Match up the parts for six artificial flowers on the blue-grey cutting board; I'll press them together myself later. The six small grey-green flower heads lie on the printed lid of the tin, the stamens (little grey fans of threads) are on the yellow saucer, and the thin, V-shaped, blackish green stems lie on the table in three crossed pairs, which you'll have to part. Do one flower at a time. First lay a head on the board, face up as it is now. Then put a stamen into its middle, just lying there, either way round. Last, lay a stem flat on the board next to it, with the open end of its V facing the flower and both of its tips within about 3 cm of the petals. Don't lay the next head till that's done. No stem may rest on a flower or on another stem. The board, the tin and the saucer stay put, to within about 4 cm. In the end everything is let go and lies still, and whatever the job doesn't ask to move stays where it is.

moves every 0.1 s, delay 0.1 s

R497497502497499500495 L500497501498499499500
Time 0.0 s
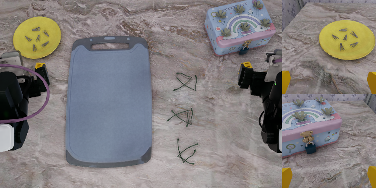C568 R579697353513544589599496487093 L409697353479545587598507520093

R494494504495498501495 L501494503495497498500
R489485510489496502492 L499490511491494497495
R484469518487494502492 L497481521490490495495
R479459522485492503492 L496481527487487493492
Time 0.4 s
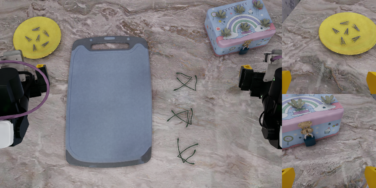C568 R579698353513553584599495488084 L409698355478552583597507521090

R476465516480491503492 L495490524483486492492
R474478509474490503492 L492503520479484491492
R473486506470490502492 L491516516475483490492
R471496506468490501492 L492520513473483489492
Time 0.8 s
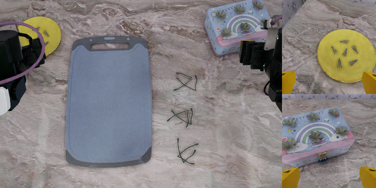C568 R573683364505563578600496496072 L408690367474562574595503531079

R470504505466490500492 L492517513474483489492
R469510504466490499492 L493514513476483488492
R469511504467490499492 L494514511476483488492
R471515504468490498492 L493517509476483487492
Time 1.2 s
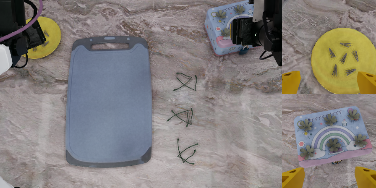C568 R565680372499581559600497505060 L408692377473578556591501542067

R473518502469490498492 L493518507476484486492
R481516494476492498492 L494517497480487488492
R486520488477493498492 L495519494481488488492
R489520486478493498494 L497520493481488488492
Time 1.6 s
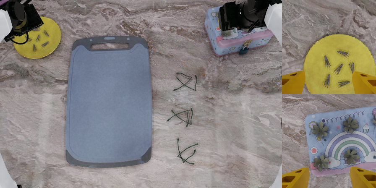C568 R557684378497592539599498513048 L406695385476588540585499553055

R489518493481493498500 L497518499484489489492
R491517491484494499500 L497521493484490490492
R493514486486495499500 L498521486485491490492
R494508487489496499500 L498519486487491491492
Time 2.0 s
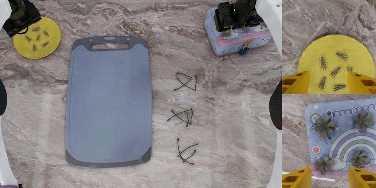C568 R556689379497597525598499517044 L406699388481594528580498560043

R495505490491496500500 L498518487488492492492
R494505492493496500500 L498515489490493493492
R494505492493496500500 L498515490490493494492
R495505492494497500500 L498515489490493494492
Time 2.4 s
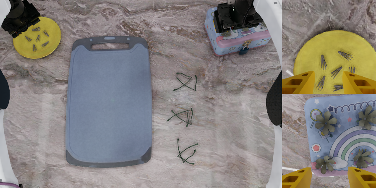C568 R556690378497598521598499519044 L406702388486597521577497564032

R495503493495497500500 L497514490491494494492
R495503493496497500500 L497512488492495495493
R495503493496498501500 L497509489493496497500
R495503493496498501500 L497507490494496498500
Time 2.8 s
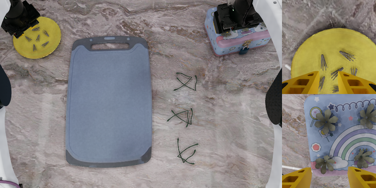C568 R556690378497598520598499520044 L406704388489598517575497566022

R495502494496498501500 L498506492495496498500
R496502496497498500500 L498507492495497498500
R498501498 L498507492495497498500
L497507493495497498500
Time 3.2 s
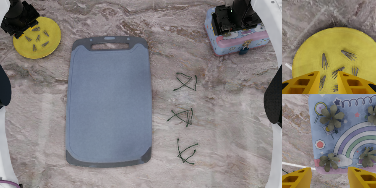C568 R554691377497599517598500521044 L406704387489598516574498567021

L498505494496498499500
L499502496
L500499498
hold
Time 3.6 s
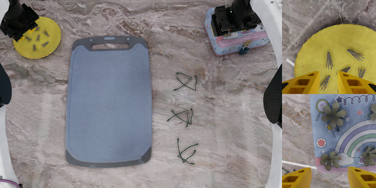C568 R554691376497599516598500522044 L405706385490599512573499569021

L501498501
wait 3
R501505502 L500505506503500500500
R501509503 L499510511505500501500
R501514504 L498518510504500500500
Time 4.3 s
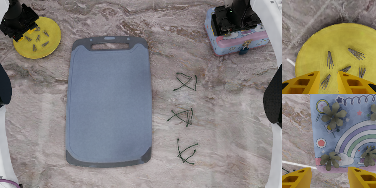C568 R554691376497599516598500522044 L405706385490599511572499569021

R501519504 L498526506502500500500
R501520504 L498527502500500500500
R500520504 L497526500
R500515504 L498519501
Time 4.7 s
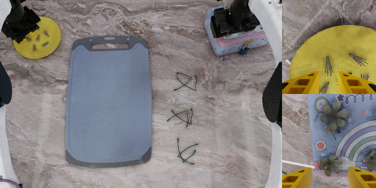C568 R554694376497599514598500522044 L405710386490599512572499569021

R500511504 L498513503
R500509503 L498509504
R501509502 L498509503
R501508502501501500495 L498509503
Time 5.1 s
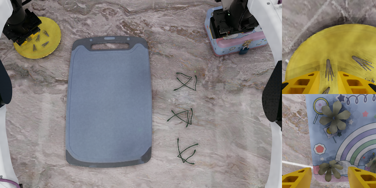C568 R554695377497599515598500522044 L405712386490599512572499569021

R501508502501501500495 L498509502
R501505502501501500492 L498508501500500500495
R500502502501501500492 L498506501499500500495
R501500502501501500492 L499504501499500500492
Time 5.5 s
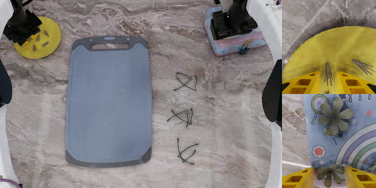C568 R554697377497599515598500522036 L405714386490599512572499569018

R501500501501501500492 L499502500499500500492
R501500500500501500492 L499502500499500500494
R501500499500501500495 L499502500499501500495
R501491498500501500506 L500502499499501500495
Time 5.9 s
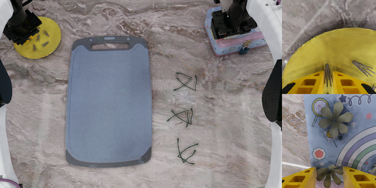C568 R554698377496599516598500522032 L405714386490599513572499569010

R501483497 L500502499499501500495
R499469494500498500500 L501498497499501500506
R497454491500495500500 L503493495
R496450490501494500500 L504491495
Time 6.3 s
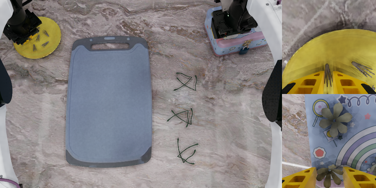C568 R554695378496599516598500522032 L405714387490599513572498569010

R486456480499492500500 L504480492
R476466469497490499500 L506470489
R472467467498489500500 L506466487
R467469466500489500500 L507458484
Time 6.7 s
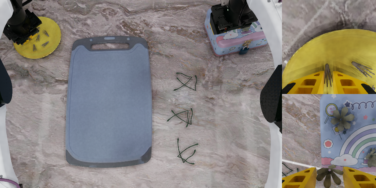C568 R550689376496599515596500527032 L405714386490599512572499569010

R468473464501490500500 L508449482
R467479465501490501500 L508442482
R464484467502490501500 L508440486504501500500
R463486473504491502500 L508443489505501501500
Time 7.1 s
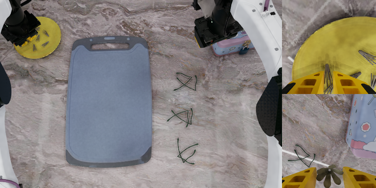C568 R539688365495599510593500538032 L405710383490599508572501569010

R462487476506492502500 L508448490504501501500
R462486478507492503500 L508457491503501501500
R463486479507493503500 L507461492503501500500
R463486480507493503500 L506461496505501501500
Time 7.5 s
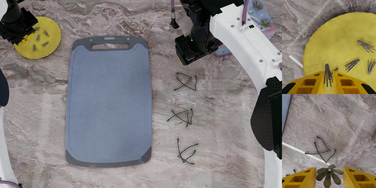C568 R527691355495600508588501548032 L405706381490599507572502569010

R463486480507494503500 L506461498506501501500
R463487480506494503500 L507461499506501501500
R464487479506494503500 L506461499506501501500
R464488479506494504500 L504463500507501501500
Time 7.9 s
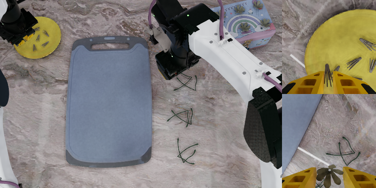C568 R515694348493599508583501556032 L405705380490599507572502569010

R464488478506494503500 L504468501506500501500
R464487479506494503500 L503478501505500501500
R463487480506494504500 L502491500
R464490479505494503500
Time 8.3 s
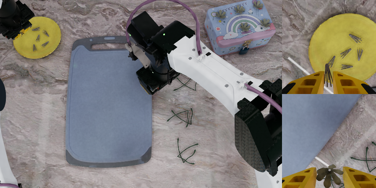C568 R503697340491599508577502564032 L406695380490599513573498568010

R466493479505494502500 L498506499
R466500480504494502500 L498505499
R467508482504494501500 L498505499
R469515484503494500500 L498505499
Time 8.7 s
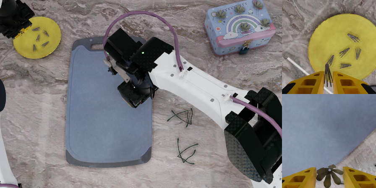C568 R491697332488599509571502571032 L407695380490599513573498569010

R475527489502494499500 L498505499
R480537493502494498500 L498505499
R489528498502496498500 L499505499
R493521503502497499500 L500505500
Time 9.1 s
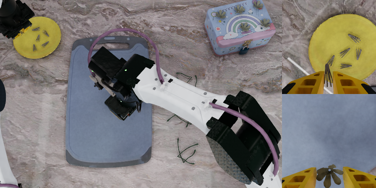C568 R484706327487599508566503575032 L406695380490599513572498569010

R494514506503497500500 L500504500
R495514506503498500500 L500503501
R497517504503498499500 L500503501
R499513503502498499500 L500502502
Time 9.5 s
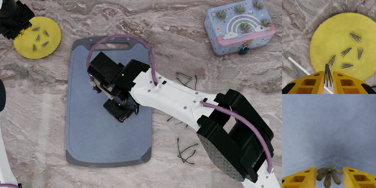C568 R482711328486599508565503576032 L406695380490599512572499569010

R499508502502498499500 L500502502
R498502503502498499500 L500502502
R499501503502498499500 L500502501
R500501502502498498500 L500502501
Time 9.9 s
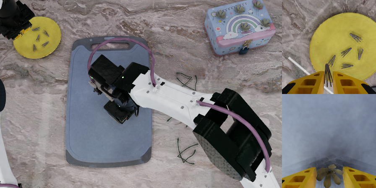C568 R482714328486599509565503576032 L406695380490599512572499569010

R500501502502498498500 L500502501
R500501502502498498514
R499500502501499499514
R499499501501499499509
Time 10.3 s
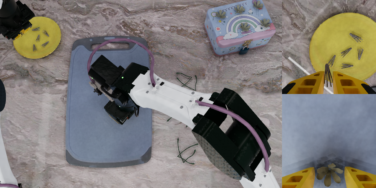C568 R482714328487599509564501577041 L406695380490599512572499569010

R498497501
R498497501
R498497501
R500489500
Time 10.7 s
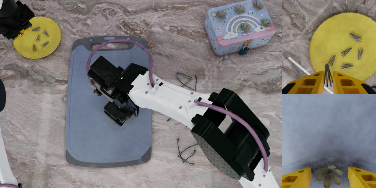C568 R482715328488599510564500577045 L406696380490599512572499569010

R501480499
R506470497499493499500
R511462495499486498500
R519458488498480497495 L507499496500502500500
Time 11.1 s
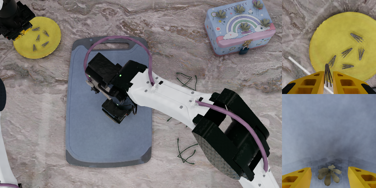C568 R481712329487599510561500579045 L406696380490599512572499569010

R526453483498476497495 L514499491500504500500
R530454479498476499492 L525499482500508500500
R533459478498476500492 L534493477502511500500
R533472478497480499492 L533479482506511500500
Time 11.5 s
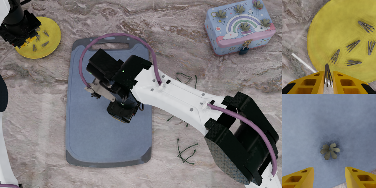C568 R485703326489599509541496591036 L410703374490599505575504566010

R535485477495482498492 L533470488510511499500
R534491477494483498492 L533471487511512499500
R535491475494483498492 L535478481508513499500
R533488476496482500492 L538482479506514499500
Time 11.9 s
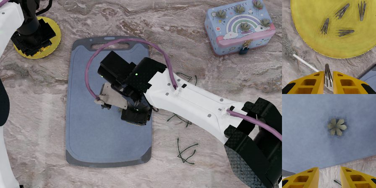C568 R493701322493600506523496597024 L421701367491599508581503559010

R532487476496482501493 L539483479506514499500
R532488477496482501500 L538483479507514499500
R530490478497483501500 L537483478507514499500
R531491477497483501500 L537482478507513498500
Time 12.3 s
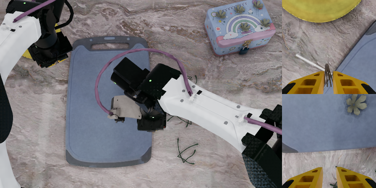C568 R501700316495600504504497600016 L434701359492599508588503548010

R530492477497483501500 L536483479506513498500
R529492479497483501500 L536484478506513498500
R529493480498483501500 L536485477505513498500
R530494479498483501500 L536486475505512498500
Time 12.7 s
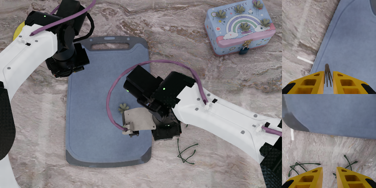C568 R509700311498600502486498599016 L446700351494599510593502536010

R530496479498482501500 L536485475505512498500
R529498481499482501500 L535486475505511498500
R529500481500483501500 L534486475505510498500
R525505484500484501500 L534487475505510498500
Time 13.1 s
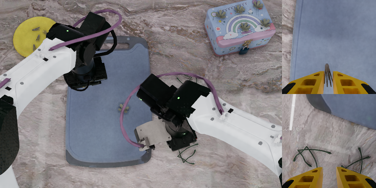C568 R517701305500600500468500595016 L458700342495599511598502522010

R522509488501484501500 L534487474505510498500
R518511491501485501500 L533487475505509497500
R514507494501490502500 L521487483504506497500
R509504497502493503500 L517489487504504497500
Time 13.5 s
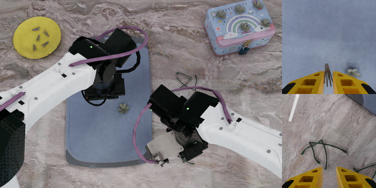C568 R522705301503600498452503588016 L470700334497599512600502509010

R506501499502495503500 L516491488504504497500
R506502499502496503500 L517493487504504497500
R506502497501497502500 L517494486504505497500
R507502496501497502500 L514494488503504497500
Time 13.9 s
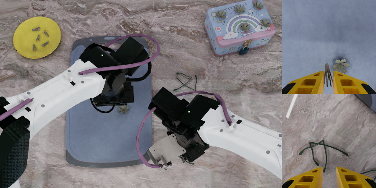C568 R522707301502600500446501584016 L476700330498599513600502504010

R507500496 L508493493503502498500
R507499496 L505495496503502498500
R506498496 L503498497503502498500
R507498496 L503500497503502498500
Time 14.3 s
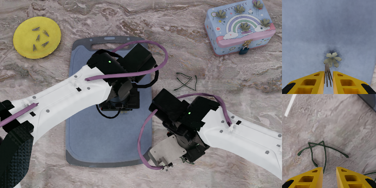C568 R522708301501600501444500583016 L479701328499599514600501501010

R506497497 L503503497502503498500
R503497499 L504503497502503498500
R502499499 L503502497502503499500
R501501498 L502501497501503499500
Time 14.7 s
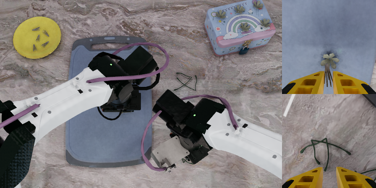C568 R524707301500600502444499583016 L480702328500599515600500500010

R501501499 L500501497
L499500497
L499500497
L499501497
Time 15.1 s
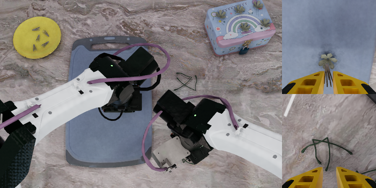C568 R524707301500600502444499583016 L481702328500599515600500499010

L499500497
L500498499
L501496499
L502495500
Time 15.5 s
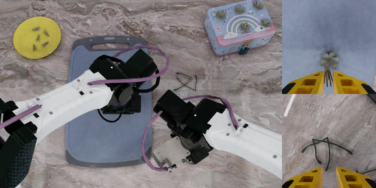C568 R524707301500600502444499583016 L480703327500599514600501499010

L501495500
L501495500
L500495500
L500496500
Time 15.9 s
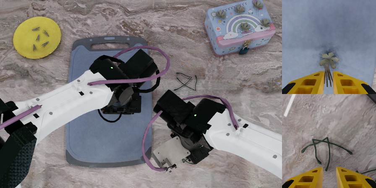C568 R524707301500600502444499583016 L480703327500599515600500498010

L500497500
hold
hold
hold
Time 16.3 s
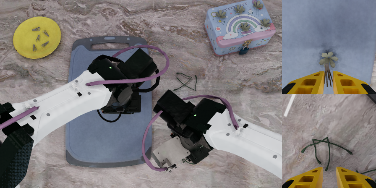C568 R524707301500600502444499583016 L480702327501599516600499497010

R496505503501500501495 L503505503501500499500
R492510507503500503495 L506510506502500498500
R492517506502500503500 L504515506
R495523504 L501520505500499500500
R501528499498500499500 L498521503
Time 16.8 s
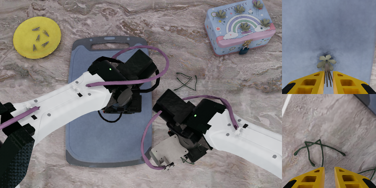C568 R522708302497600504444495583012 L481704328503598517600498497010

R504529496497500497500 L497521502498499502500
R504524496497500497500 L498519500497499502500
R503521496498500498500 L498517500497500503500
R503517496 L498516500497500503500
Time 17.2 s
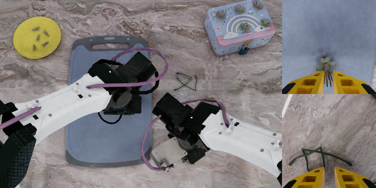C568 R523714302499600503444497583012 L481705328503598518600497497010

R504515495498500498500 L498517500497500503500
R503512495498500498500 L498516500497499503500
R503511496498500498500 L498516500497499503500
R503511496498500498500 L498513500497499502514
